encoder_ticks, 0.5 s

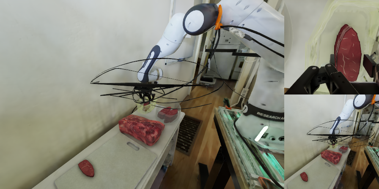R joints -10 52 -14 -99 21 149 60, 592 -256 60, 0 0 -100, 100 -9 0, 53. Camera 322 562 523, 33 -85 -41, -93 -36 1
1938,2642,1890,923,2285,3742,2725,53

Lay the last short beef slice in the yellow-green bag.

1997,2518,1859,847,2259,3693,2753,88
